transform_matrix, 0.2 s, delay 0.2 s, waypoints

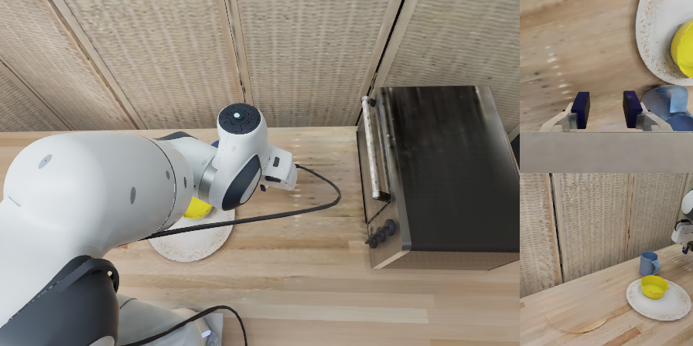R 342 -176 161, 5 0 -100, 22 97 1, 36. Camera -1 -250 919, 44 7 -89, 3 -100 -6
matrix: -0.973 0.224 0.054 0.342 0.224 0.974 0.000 -0.176 -0.052 0.012 -0.999 0.161; gripper: 0.036

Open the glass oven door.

matrix: -0.982 0.188 0.004 0.349 0.187 0.978 -0.091 -0.241 -0.021 -0.089 -0.996 0.189; gripper: 0.039
